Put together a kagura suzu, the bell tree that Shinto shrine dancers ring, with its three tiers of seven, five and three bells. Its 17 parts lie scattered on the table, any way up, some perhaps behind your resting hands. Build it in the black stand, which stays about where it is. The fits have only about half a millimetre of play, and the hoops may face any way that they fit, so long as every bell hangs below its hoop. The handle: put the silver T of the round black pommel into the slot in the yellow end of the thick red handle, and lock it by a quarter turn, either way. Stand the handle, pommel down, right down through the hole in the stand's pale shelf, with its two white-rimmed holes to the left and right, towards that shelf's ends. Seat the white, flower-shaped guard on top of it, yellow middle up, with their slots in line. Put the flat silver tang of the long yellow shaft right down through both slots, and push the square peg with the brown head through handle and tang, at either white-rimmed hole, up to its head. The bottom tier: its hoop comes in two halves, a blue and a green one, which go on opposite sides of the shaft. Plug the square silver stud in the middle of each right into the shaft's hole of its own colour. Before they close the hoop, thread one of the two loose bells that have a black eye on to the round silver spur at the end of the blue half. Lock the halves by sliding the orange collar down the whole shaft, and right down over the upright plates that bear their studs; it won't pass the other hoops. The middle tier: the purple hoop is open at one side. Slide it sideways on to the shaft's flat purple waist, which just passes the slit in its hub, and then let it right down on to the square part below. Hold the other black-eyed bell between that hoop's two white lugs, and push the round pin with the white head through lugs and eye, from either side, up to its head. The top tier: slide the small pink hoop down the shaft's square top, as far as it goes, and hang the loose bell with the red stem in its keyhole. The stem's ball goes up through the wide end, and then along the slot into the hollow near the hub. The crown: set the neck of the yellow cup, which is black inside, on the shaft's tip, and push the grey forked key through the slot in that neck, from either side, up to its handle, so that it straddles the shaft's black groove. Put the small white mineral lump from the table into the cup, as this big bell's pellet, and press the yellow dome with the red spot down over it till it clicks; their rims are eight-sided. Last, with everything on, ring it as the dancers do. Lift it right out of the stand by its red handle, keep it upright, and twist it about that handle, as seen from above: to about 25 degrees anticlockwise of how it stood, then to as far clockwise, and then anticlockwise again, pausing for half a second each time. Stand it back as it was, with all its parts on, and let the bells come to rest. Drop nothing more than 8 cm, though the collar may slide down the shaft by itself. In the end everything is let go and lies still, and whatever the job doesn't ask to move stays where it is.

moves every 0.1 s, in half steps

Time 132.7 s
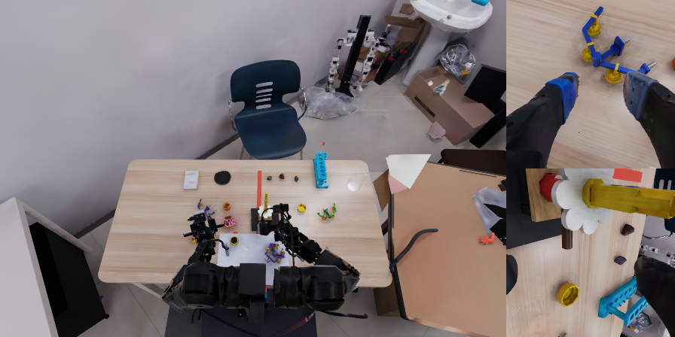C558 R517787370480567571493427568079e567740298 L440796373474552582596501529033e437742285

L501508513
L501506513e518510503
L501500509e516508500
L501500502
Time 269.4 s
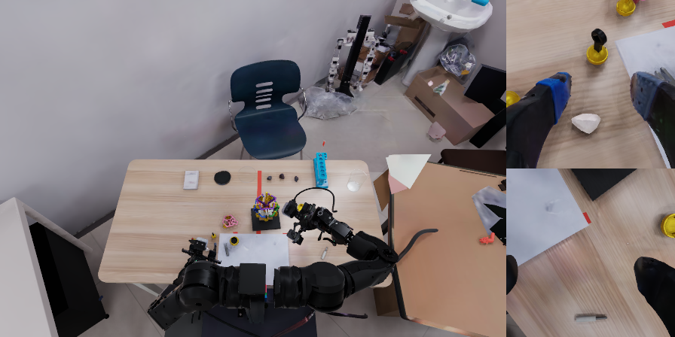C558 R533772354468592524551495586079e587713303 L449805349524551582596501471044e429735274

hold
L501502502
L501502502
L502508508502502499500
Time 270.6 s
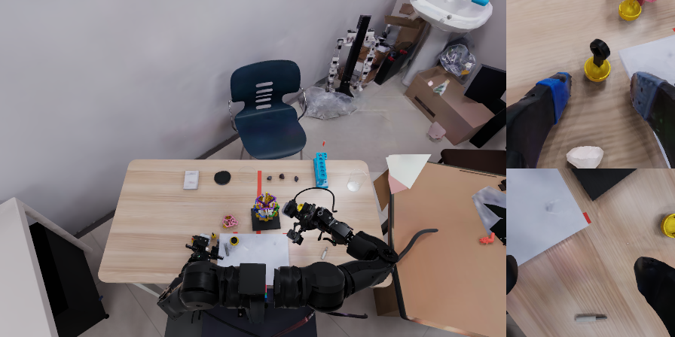C558 R533772354468592524551495586079e587713303 L451811355526551582595501469044e434740281

L503508512
L504508511
L503506510
L500504504500500500460
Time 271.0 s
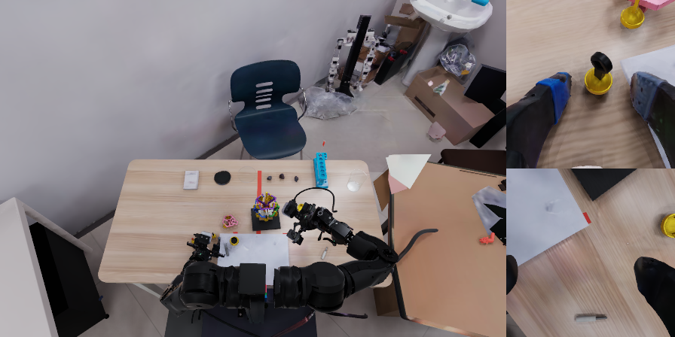C558 R533772354468592524551495586079e587713303 L452811357526550583595501469037e436741283

L499504498500500500460
L500504496498500501471
L501504497498500501482
L501502497498500501482
L501502497498500501482
hold
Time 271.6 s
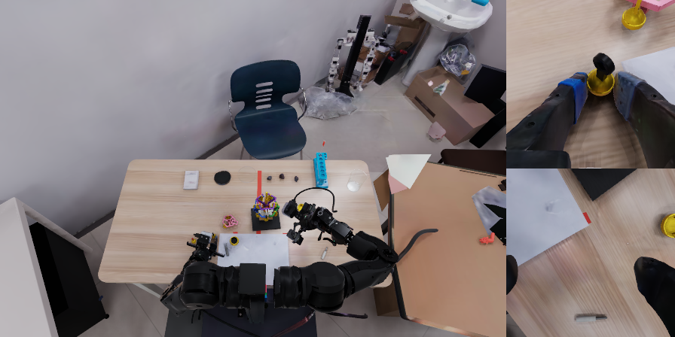C558 R533772354468592524551495586079e587713303 L452811357526549583595501469019e436741283

hold
hold
R508508493505512501460 L496486498
R517514485509524504460 L495468496
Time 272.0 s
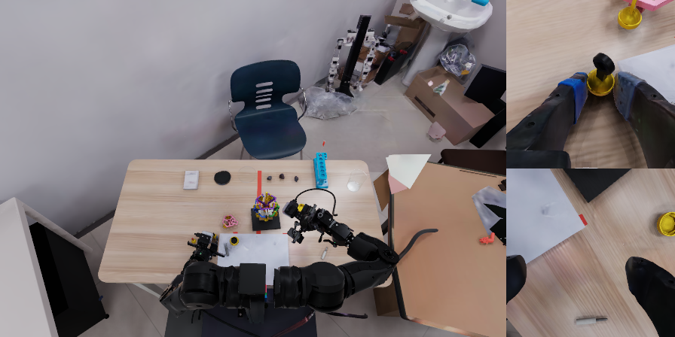C558 R533772354468590530556493582057e588713302 L453811357527551582595501468019e435741282

R521522473507530503467 L497454495
R520522472507530503486 L498448504
R520524467508530505500 L499456505
R523524468509532504500 L496466505
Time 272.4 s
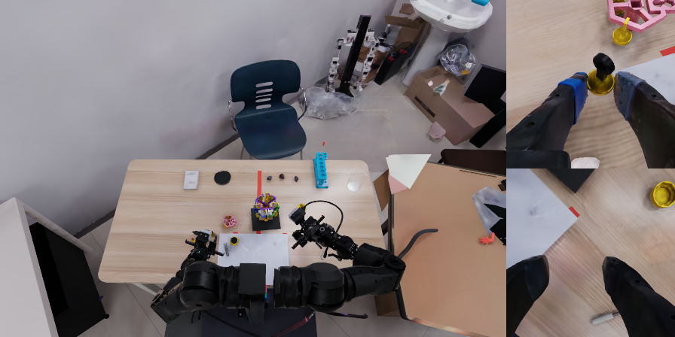C558 R538776350474587543574489566034e590712295 L452803356527551582595501468019e430737278

R525526464508534502500 L482468509507502496490
R523526465508534505500 L470464513511504496490
R522526466508536505500 L476472510510502497490
R523526468509536504500 L490488503
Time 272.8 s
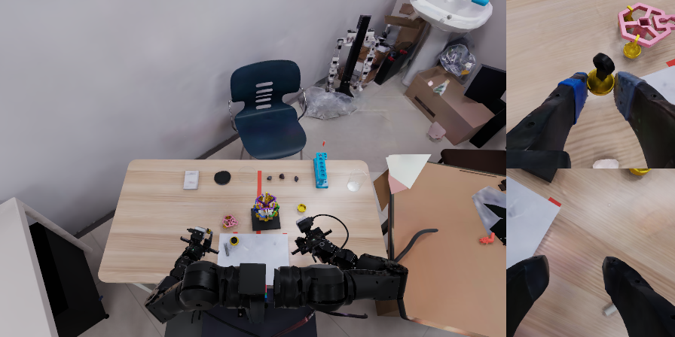C558 R544780346485581556589486544034e591711290 L449799358529548583594502466019e427735278

R522528466508536505500e496520470 L500494500
R523530465508536505500e494526466 L499494503
R522528466509536507500 L498494501
R523530465508536505500 L498494501
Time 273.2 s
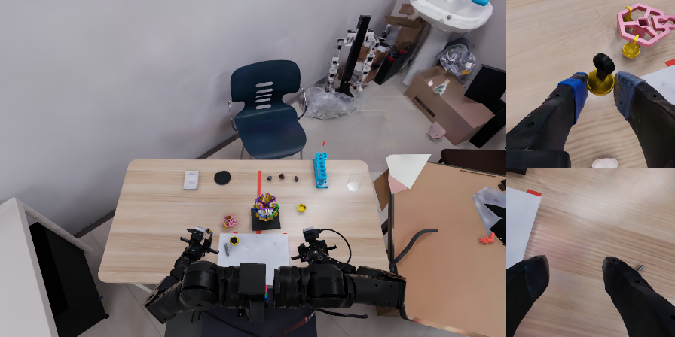C558 R548784340496577564597487521034e590716283 L449798358529548583594501466019e427734278

R525530468507538503500
R528532465506542506500
R533536457504544507500
R532534460508542505500
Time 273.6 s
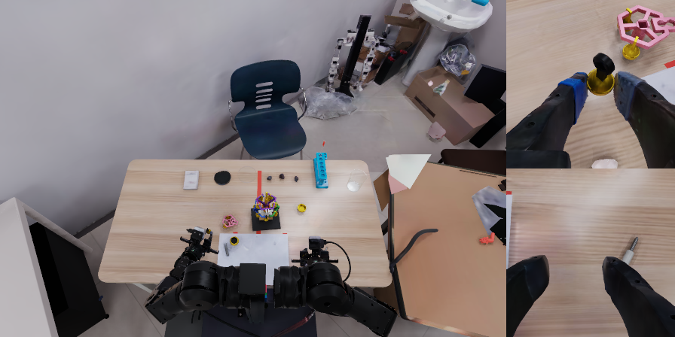C558 R553789336511572569599491494034e581725267 L449798358530547583594501466019e427734277

R531530465509542504500
R531530465508540505500
R531530470510540505500
R531528474510540505500e422526449
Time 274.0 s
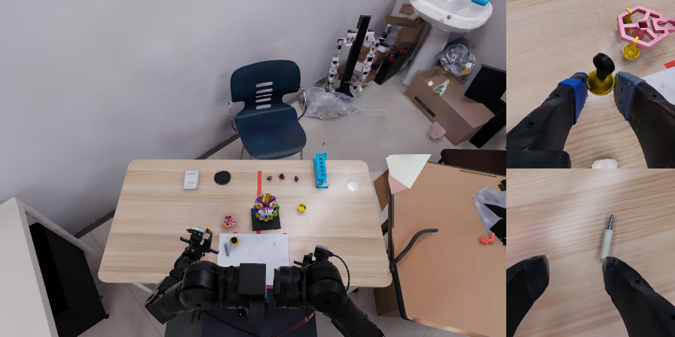C558 R559793331527566570594495467034e570730256 L449798358530547583594501466019e427734277

R527528475508536505500e418524456
R523526477507530503500
R516520484503518501500
R507512491501508502500
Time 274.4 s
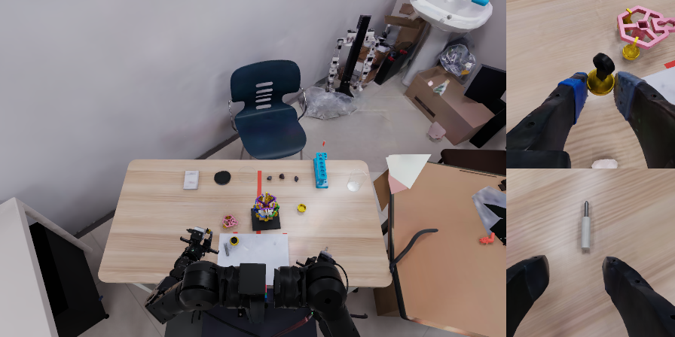C558 R562797328538564567588498452034e559733251 L449798358530547583594501466019e427734277

R502506499e465506488
R501512502e460510491
R503520498
R507520500
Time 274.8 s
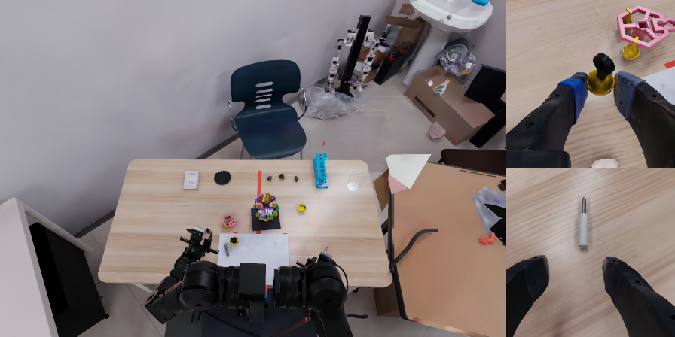C558 R563799328538564567587499451034e555735250 L449798358530547583594501466019e427734277

R505518504
R502514508e472512503
R501512506e469512502
R501510502
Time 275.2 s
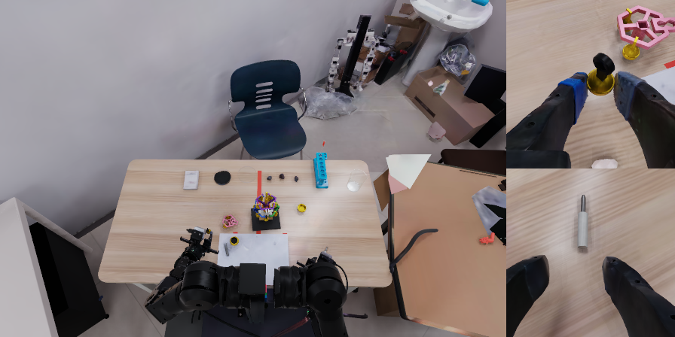C558 R563801328538564567587499451034e552736250 L449798358530547583594501466019e427734277

R501506502
R499502503
hold
hold
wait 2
